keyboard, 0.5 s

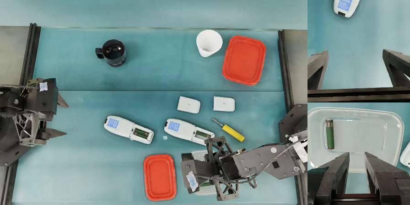R 157 781 41, -14 99 -1, -17 -2 99, 18. L -230 678 159, 46 89 1, 2 0 -100, 66. Camera 835, 0 96 29, 100 0 0

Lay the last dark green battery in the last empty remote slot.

R> d3 s17 k1 e2 j2
